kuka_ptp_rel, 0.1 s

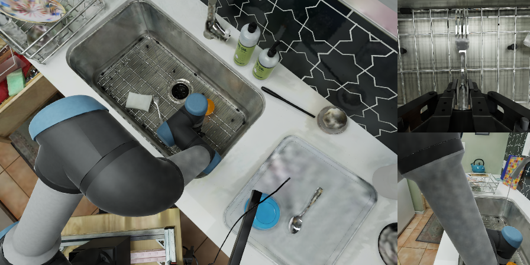R joints -229 -36 103 -149 -90 180, 473 -334 51, -9 10 -99, 75 66 0, 14. Camera 243 -350 1055, 22 -2 -98, -8 -100 0

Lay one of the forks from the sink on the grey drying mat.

PTP_REL {A1 0.01, A2 -1.99, A3 0.03, A4 1.98, A5 0.00, A6 0.01}
GRIP(0.0)
